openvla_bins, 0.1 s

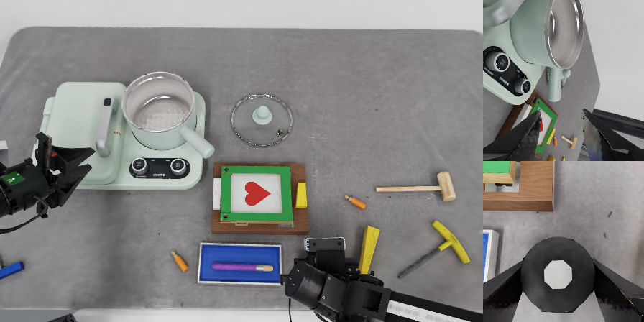R 156 207 790, -3 -13 99, 100 0 3, 52. L -269 -1 667, 54 -37 75, 34 -72 -60, 32. Camera 849, 3 -44 -90

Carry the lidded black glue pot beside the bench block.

127 128 128 128 128 128 34 128 128 128 128 128 128 94
